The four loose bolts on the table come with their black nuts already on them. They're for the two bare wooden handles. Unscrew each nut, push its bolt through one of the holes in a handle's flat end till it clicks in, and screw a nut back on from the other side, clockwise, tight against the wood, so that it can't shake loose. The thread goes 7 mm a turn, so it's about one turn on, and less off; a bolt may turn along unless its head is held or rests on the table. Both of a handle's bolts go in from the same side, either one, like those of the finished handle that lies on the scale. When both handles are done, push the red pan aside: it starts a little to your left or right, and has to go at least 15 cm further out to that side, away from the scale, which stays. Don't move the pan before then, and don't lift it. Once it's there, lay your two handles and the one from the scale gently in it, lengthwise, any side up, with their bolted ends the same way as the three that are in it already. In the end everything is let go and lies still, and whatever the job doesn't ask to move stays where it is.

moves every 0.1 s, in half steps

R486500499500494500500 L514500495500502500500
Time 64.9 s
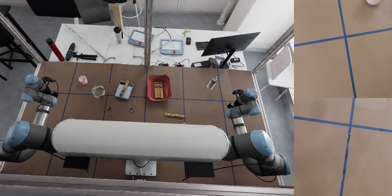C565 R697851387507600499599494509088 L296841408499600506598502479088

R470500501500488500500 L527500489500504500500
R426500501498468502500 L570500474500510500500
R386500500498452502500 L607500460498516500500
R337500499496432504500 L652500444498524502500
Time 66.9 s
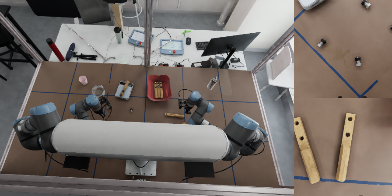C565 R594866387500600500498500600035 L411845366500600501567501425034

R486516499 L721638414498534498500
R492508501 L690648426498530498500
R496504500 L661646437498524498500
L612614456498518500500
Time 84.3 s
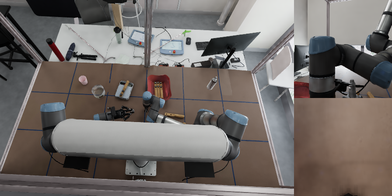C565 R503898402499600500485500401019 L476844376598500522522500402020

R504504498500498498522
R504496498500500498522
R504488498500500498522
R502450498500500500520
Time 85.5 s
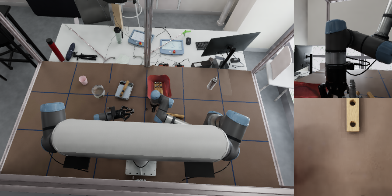C565 R523882396500600500485500401041 L476844376598500522522500402020

R665496455
R619506467
R580512479
R547512488
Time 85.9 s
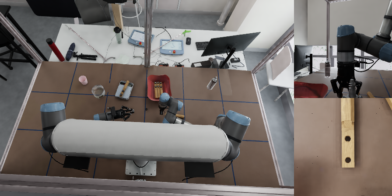C565 R539883391500600500485500401041 L476844376598500522522500402020

R526508494
R512504499
R506500499
hold
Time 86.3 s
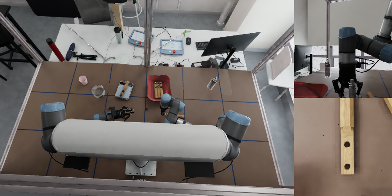C565 R542884390500600500485500401041 L476844376598500522522500402020

hold
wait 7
R514500499
R530500495
R556504493
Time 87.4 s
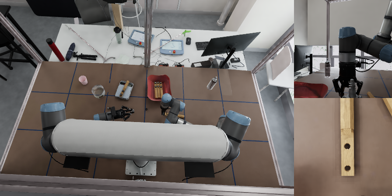C565 R543884390500600500485500401041 L476844376598500522522500402020

R575508489
R567528490
R553546491
R534564495
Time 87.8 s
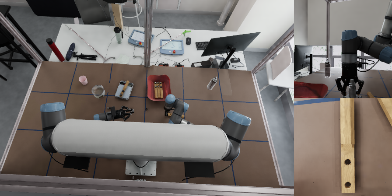C565 R551886389500600500485500401041 L476844376598500522522500402020

R520576496
R510572497
R504562496
R502542496
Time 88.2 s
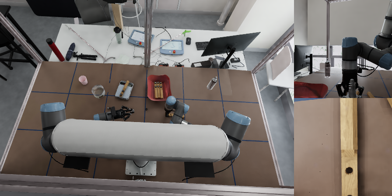C565 R553894389499600500485500401041 L476844376598500522522500402020

R500528496
R500516496500498498460
R500510498500498498460
R500506498500498500460
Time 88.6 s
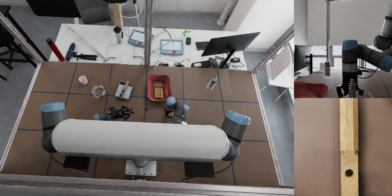C565 R553896389500600500485500401036 L476844376598500522522500402020

R498504498
R500494498500500500469
R498486498500500500475
R500448498500500500475
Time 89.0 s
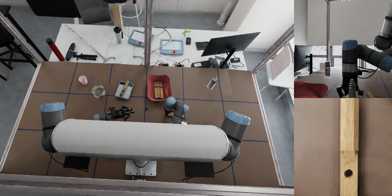C565 R553896389500600500486500401026 L476844376598500522522500402020

R500412498500500500475
R498358500500506500490
R496316502500512500490
R466286501500536500490
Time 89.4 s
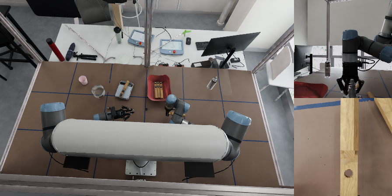C565 R552882389500600500484500401026 L476844376598500522522500402020

R436266500500558500490
R383256497500592500490
R343252494500618500490
R307268494500638500490
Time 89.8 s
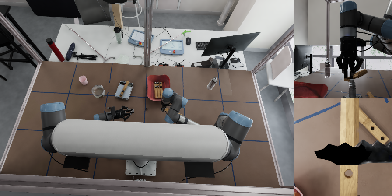C565 R539854389500600500452500412026 L476844376598500522522500402020

R285284494500650500490
R270330493500656502490
R262372490500658500490
R272418489500644500490
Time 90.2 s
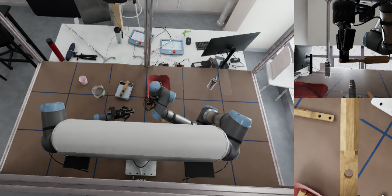C565 R512832389500600500409500458026 L476844376598500522522500402020

R282452492500628500490
R323482492500596500490
R361504495500566500490
R409514496500540500490
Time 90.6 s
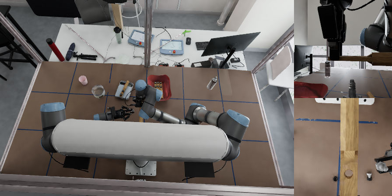C565 R490829388500600500400500501026 L476844376598500522522500402020

R445518497500522500490
R472514499500510500490
R486510499
R494504499
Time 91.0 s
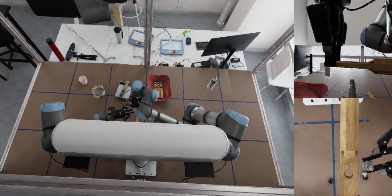C565 R485831387501600500400501508026 L476844376598500522522500402020

hold
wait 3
R491498493
R485500485
R469500467
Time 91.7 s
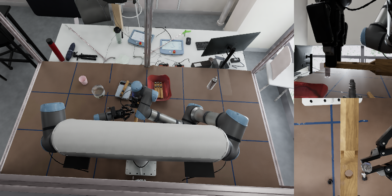C565 R484831386500600500400500508026 L476844376598500522522500402020

R453500450
R449502442
R446502441
R455502450
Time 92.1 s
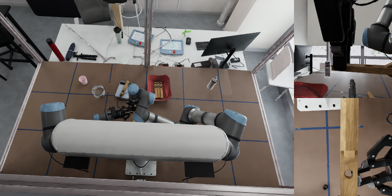C565 R478831380500600500400500508026 L476844376598500522522500402020

R464504461
R478506474
R487510485
R493514493
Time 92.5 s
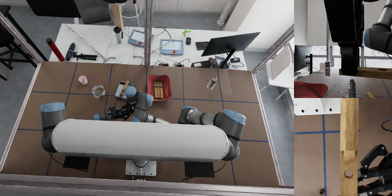C565 R475832376500600500400500508026 L476844376598500522522500402020

R498516496
R500518498500494500490
R502520500500488500490
R504522500500474500490
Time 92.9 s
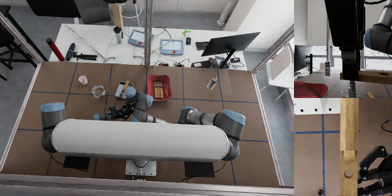C565 R474833376500600500400500506026 L476844376598500522522500402020

R504522500500464500490
R504522500500456500490
R504520500500450500490
R504518500500454500490
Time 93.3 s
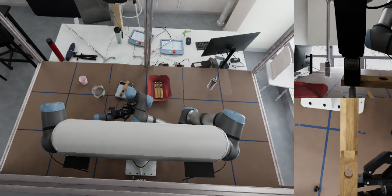C565 R474835376500600500401500489026 L476844376598500522522500402020

R504514500500458498490
R502512500500470498490
R502508500500482498490
R502506500500490500490
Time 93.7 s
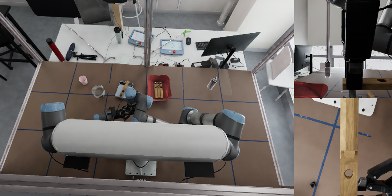C565 R474837376500600500403500475026 L476844376598500522522500402020

R502504500
hold
R504502500
R504502500
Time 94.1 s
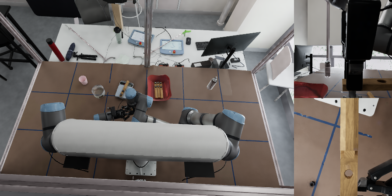C565 R474837376500600500404500473026 L476844376598500522522500402020

hold
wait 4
R500504502
R500508502
R500514502
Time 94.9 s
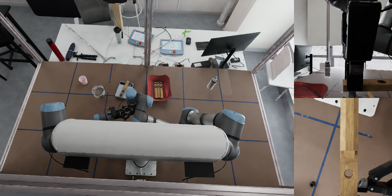C565 R475837376499600500404499473026 L476844376598500522522500402020

R502522502
R500524500
R502526500
R502522498
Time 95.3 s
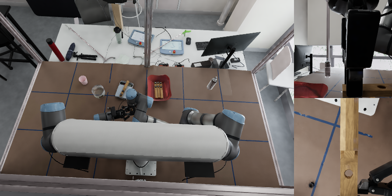C565 R475839376499600500404499473026 L476844376598500522522500402020

R502518500
R502514500
R502510500
R502510500 L500498500500500500514
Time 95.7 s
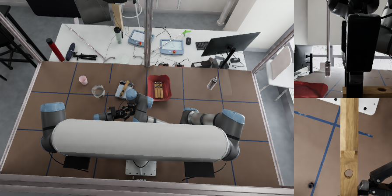C565 R474840376499600500404499473026 L476844376598500522522500402020

R504508500 L500498500500500500514
R504508500 L498500498500500500514
R504508500 L496504498500500500514
R504508500 L482512496500500500514
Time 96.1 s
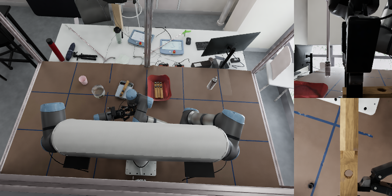C565 R475841376499600500404499473026 L476844376598500522522500402034

R504506500 L465518491
R524506498500516498490 L445520489492500505500
R540504498500532498490 L429520488485500511500
R580502497500564498490 L435518496464498525500
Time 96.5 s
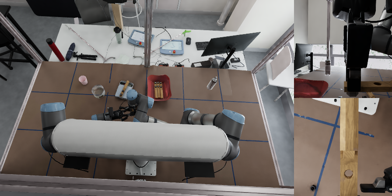C565 R477842376500600500402500479026 L470845374598502522522498402034

R614500496500592500490 L446516501445496539500
R650516496500618500490 L465514513423488555500
R674534494500638500490 L482514520408480569500
R690570493500650500490 L492514525399468578500
